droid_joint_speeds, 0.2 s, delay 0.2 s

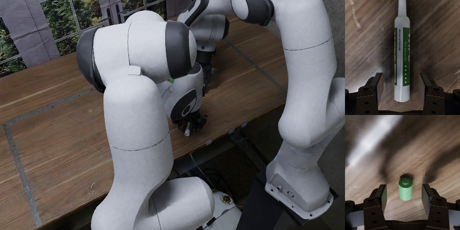R joints 6 31 -12 -118 30 123 -26, 492 -242 27, -31 34 -89, -73 -69 -1, 40. L joints -15 23 -24 -142 34 166 -67, 344 -88 25, 6 -7 -100, -73 -68 0, 40. Camera -271 384 1019, 54 -35 -77, -55 -84 0

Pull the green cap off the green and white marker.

[0.02, -0.29, -0.05, -0.03, -0.11, -0.24, 0.13, 0.19, 0.32, -0.42, -0.45, -0.06, -0.66, -0.28, 0.49, 0.20]
